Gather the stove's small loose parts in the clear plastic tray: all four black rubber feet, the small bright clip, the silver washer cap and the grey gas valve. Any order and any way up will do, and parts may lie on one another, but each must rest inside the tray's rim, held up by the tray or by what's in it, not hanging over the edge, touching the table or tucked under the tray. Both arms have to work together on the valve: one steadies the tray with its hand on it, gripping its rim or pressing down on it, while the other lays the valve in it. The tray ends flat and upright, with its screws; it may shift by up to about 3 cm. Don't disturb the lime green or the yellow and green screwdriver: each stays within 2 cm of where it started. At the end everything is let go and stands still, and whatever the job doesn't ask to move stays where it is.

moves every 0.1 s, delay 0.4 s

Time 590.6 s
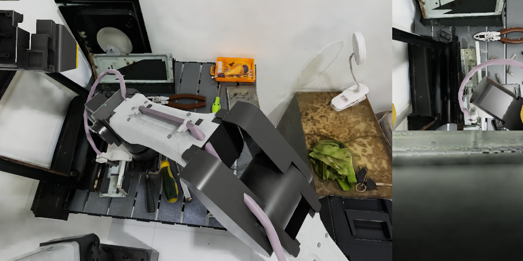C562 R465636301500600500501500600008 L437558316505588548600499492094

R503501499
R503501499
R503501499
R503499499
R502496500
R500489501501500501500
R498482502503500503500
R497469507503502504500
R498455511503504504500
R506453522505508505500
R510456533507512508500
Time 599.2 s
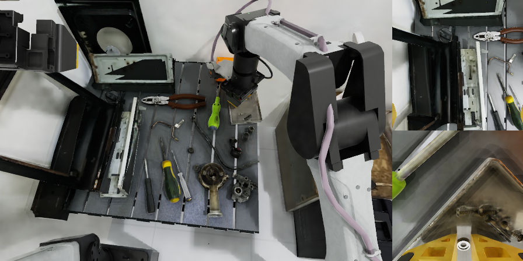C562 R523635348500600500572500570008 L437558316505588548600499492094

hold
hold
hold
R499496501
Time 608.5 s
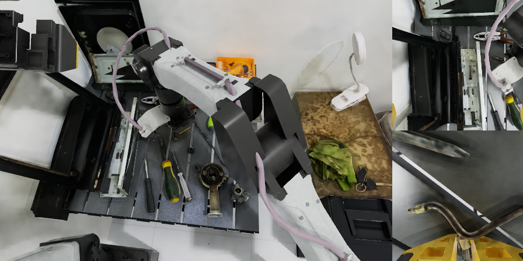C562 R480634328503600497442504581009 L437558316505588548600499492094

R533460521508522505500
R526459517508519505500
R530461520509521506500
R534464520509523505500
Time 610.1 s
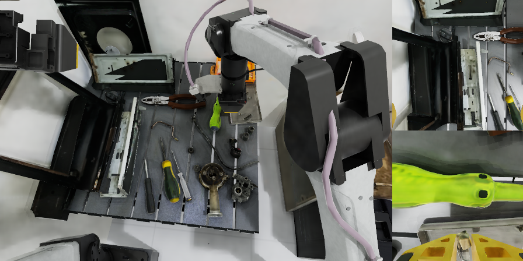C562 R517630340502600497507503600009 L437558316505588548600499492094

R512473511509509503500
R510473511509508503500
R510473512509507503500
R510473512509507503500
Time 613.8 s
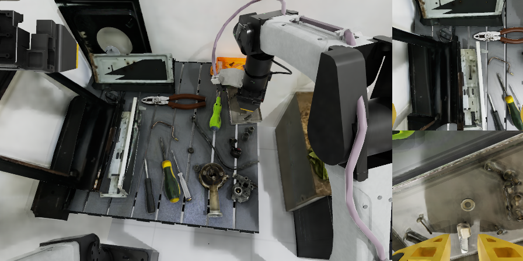C562 R529633344500600501531499595019 L437558316505588548600499492094

R500501501500500500500
R500499501501500500500
R500491503503500501500
R499485503504500501500
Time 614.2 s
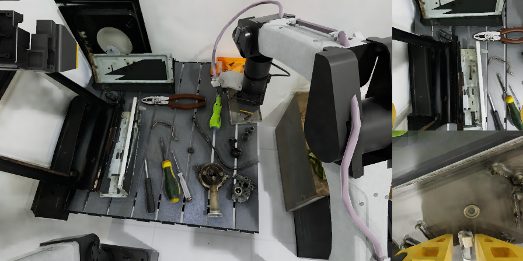C562 R529635344501600499531501595015 L437558316505588548600499492094

R498472504504501501500
R496460505504503501500
R485454500505508502500
R473456494507512503500
R470460486507513503500
R463461479507514504510
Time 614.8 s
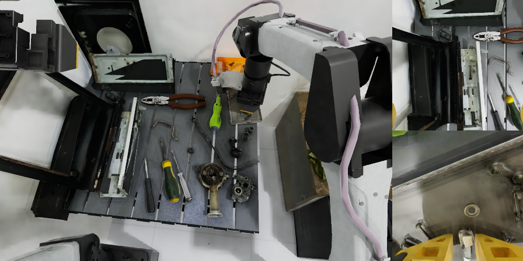C562 R529634343501600498531502595015 L437558316505588548600499492094

R463465474506516504510
R464471472505517505505
R462476471505518505509
R462477470505519505509
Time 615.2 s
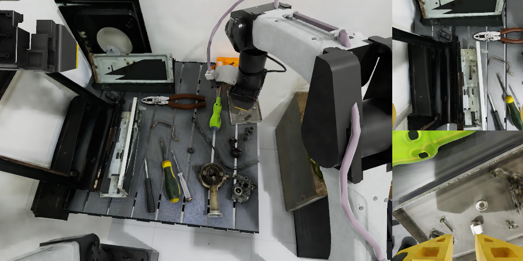C562 R525629342501600498540501592015 L437558316505588548600499492094

R462477471505519505500
R462479471505519506505
R463481471505519506505
R465483470504519506500
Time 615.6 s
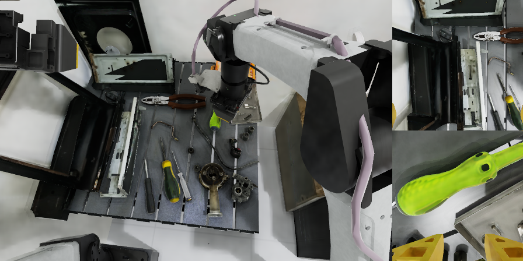C562 R513625332500600500554500584031 L437558316505588548600499492094

R475482479503514505500
R478483482504513505500
R480485484504511505500
R480486482504510505500
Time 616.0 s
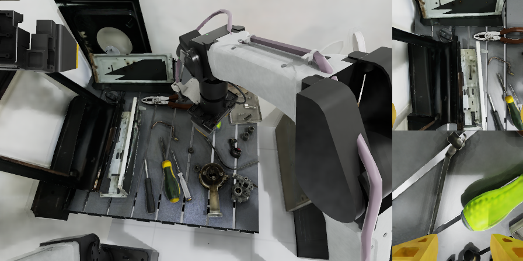C562 R503625324499600502566499575038 L437558316505588548600499492094

R480485483504509505500
R483484487504508505500
R488481492504506505500
R490482493504504505500
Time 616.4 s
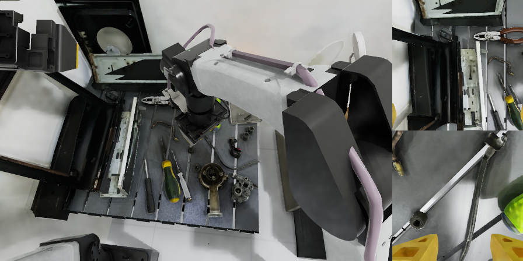C562 R496627317499600502576499565038 L437558316505588548600499492094

R491484493504502504500
R490485492504501504500
R489485492504501504500
R490485492504501504500
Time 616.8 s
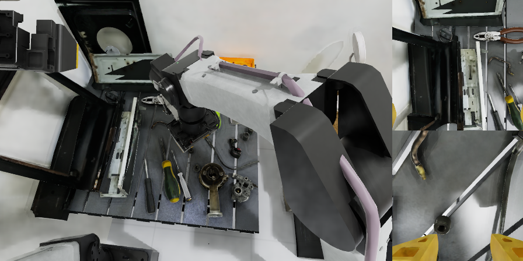C562 R492628314498600503581500559038 L437558316505588548600499492094

R491485493504501504500
R493484494504500504500
R494482496504500504500
R495481497504499504500
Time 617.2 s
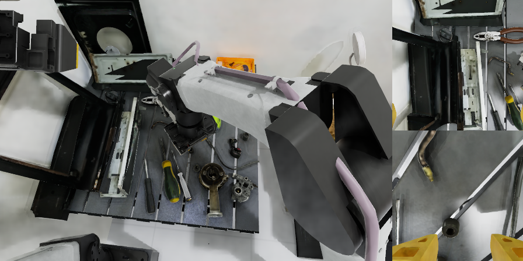C562 R490629313498600503582500557038 L437558316505588548600499492094

R494480498504499504500
R494480498504499504500
R494480498504499504500
R495482498504499503500
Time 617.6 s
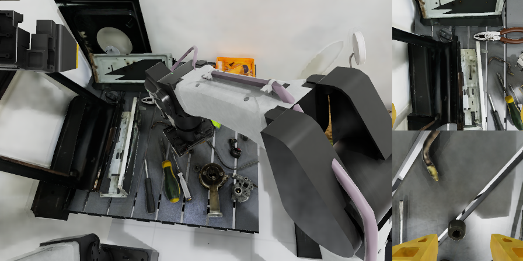C562 R490631311498600503583500556038 L437558316505588548600499492094

R497488499502499502500
R499496499
hold
hold
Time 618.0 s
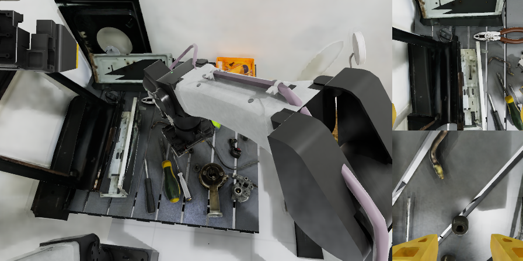C562 R489628311496600505583500556038 L437558316505588548600499492094

hold
R500505499
R500510498498500498500
R501516497496500497500
R501521497495500496500
R502528496494500495500
R502530495494500494500
R502526495494500495500
R502522496495500496500
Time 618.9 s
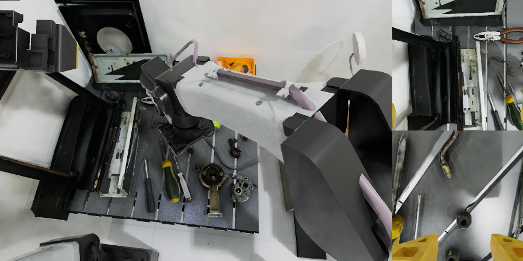C562 R488626311495600507583501556038 L437558316505588548600499492094

R501518498496500497500
R501516499497500497500
R501514499497500498500
R500512500498500498500
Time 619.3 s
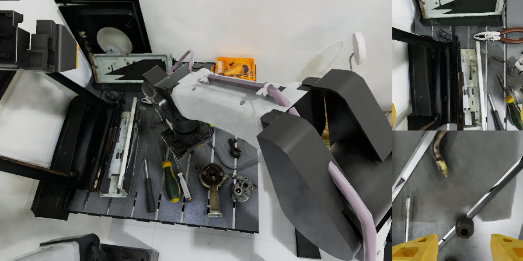C562 R489632310499600502582500557038 L437558316505588548600499492094

R500511499498500498495
R500512499498500498495
R501512499498500498492
R500509499498500498492
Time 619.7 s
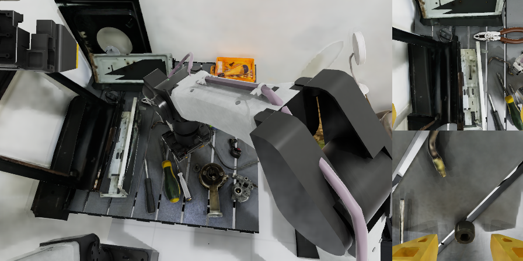C562 R489633309500600501582500557038 L437558316505588548600499492094

R500504500499500499492
R498502502500500500492
R499502502500501500492
R500502501500501500492
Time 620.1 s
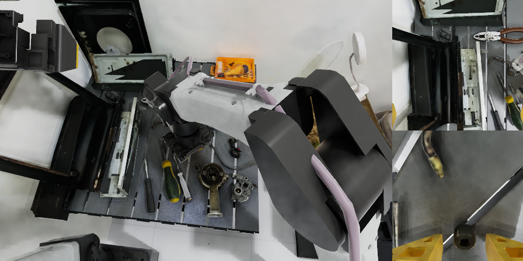C562 R489635309501600500582499557031 L437558316505588548600499492094

R501502501500500500492
R501502500500500500493
R501502500500500499494
R501502500500500499495
